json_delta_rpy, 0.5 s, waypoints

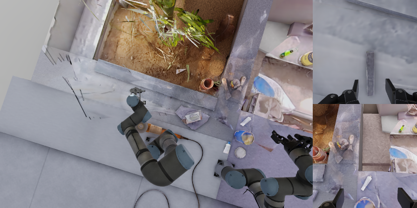R 379 -360 425, 50 1 -87, 2 -100 0, 87. L 311 521 67, 0 1 -100, 26 -97 -1, 49. Camera 282 353 1422, 5 2 -100, 30 -95 0

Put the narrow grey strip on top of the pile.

{"right": {"grip": 1.00}, "left": {"position": {"x": -1.2, "y": 0.3, "z": -51.4}, "rotation": {"roll": -0.1, "pitch": 0.1, "yaw": -0.4}, "grip": 0.49}}
